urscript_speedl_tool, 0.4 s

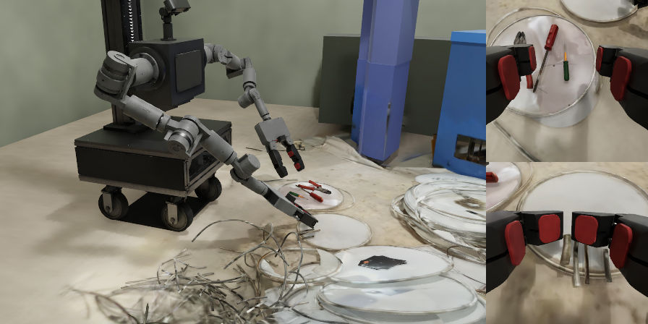R 304 903 1725, 73 61 31, 37 2 -93, 2. L 249 806 2076, 42 79 -45, -76 3 -65, 106. Camera 952, 0 34 94, 100 0 0

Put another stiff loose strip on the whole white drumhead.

speedl(in_tool([0.011, 0.015, -0.001, -0.01, 0.01, -0.03]), a=5) # right
rq_move(146) # right
speedl(in_tool([0.000, 0.000, 0.000, 0.00, 0.00, 0.00]), a=5) # left
rq_move(0) # left
